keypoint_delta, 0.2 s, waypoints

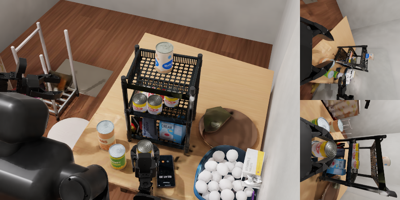R -23 1178 838, -4 17 98, 100 0 4, 64. L -372 1032 1037, 90 35 27, 29 0 -96, 76. Camera 1337, 0 73 68, 100 0 0

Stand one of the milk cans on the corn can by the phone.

R498504500515501500484501499 L500500500501500496498500504
